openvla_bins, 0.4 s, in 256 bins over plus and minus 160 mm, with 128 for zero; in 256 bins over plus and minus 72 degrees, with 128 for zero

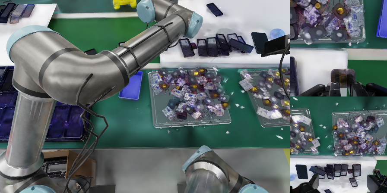R 355 -115 435, 1 -3 100, -100 -1 1, 87. L 94 -263 849, 1 46 89, -100 4 -1, 18. Camera 756, -1 -46 -89

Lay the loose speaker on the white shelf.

128 128 128 128 128 128 254 130 133 137 128 128 128 0
